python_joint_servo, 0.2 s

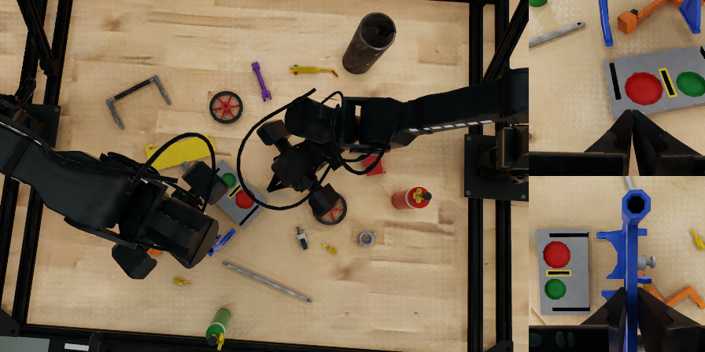R joints -23 104 85 -57 3 16, 162 -104 138, 15 19 -97, 78 -63 0, 6. L joints 0 106 50 10 -31 -28, 81 32 56, 50 -59 -63, -77 -64 -2, 0. Camera 148 21 756, -12 -1 -99, -7 100 0
right.servo_j([-0.396, 1.816, 1.491, -1.003, 0.061, 0.274])
right.gripper.move(0.006)
left.servo_j([0.007, 1.852, 0.870, 0.167, -0.537, -0.489])
left.gripper.move(0.000)

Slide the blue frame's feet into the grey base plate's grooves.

right.servo_j([-0.390, 1.819, 1.459, -0.965, 0.054, 0.281])
right.gripper.move(0.000)
left.servo_j([0.047, 1.905, 0.904, 0.191, -0.506, -0.472])
